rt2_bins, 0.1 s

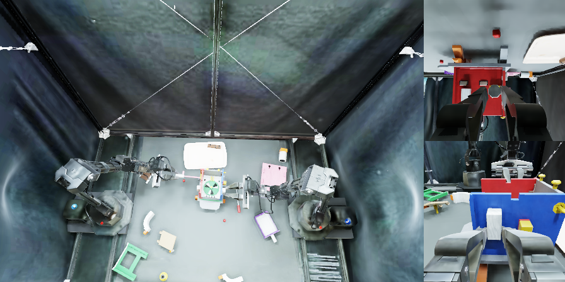R 95 -66 104, 4 98 -18, 100 -4 0, 18. L 169 164 96, -5 -91 -42, 100 -5 -1, 14. Camera -212 12 1254, 44 -1 -90, 2 -100 2

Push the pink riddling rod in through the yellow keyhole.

0 128 128 128 128 128 128 255 128 127 128 128 128 128 255
